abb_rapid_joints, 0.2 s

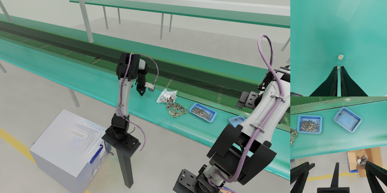R joints -14 74 91 -80 -7 -11, 271 -275 307, 48 1 -88, -2 -100 -2, 90. L joints 19 122 86 -55 1 80, 370 355 23, -1 -1 -100, -87 -49 1, 4. Camera -301 -134 736, 62 42 -67, 57 -82 0
T_ROB_R: MoveAbsJ [-13.9,73.8,91.0,-79.6,-7.1,-10.8], vmax, fine, tool0;
T_ROB_R: g_MoveTo 89.6;
T_ROB_L: MoveAbsJ [18.9,121.9,86.0,-54.7,0.6,79.5], vmax, fine, tool0;
T_ROB_L: g_MoveTo 4.4;

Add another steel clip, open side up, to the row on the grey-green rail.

T_ROB_L: MoveAbsJ [17.9,123.5,95.5,-57.0,-0.1,84.3], vmax, fine, tool0;
T_ROB_L: g_MoveTo 1.2;
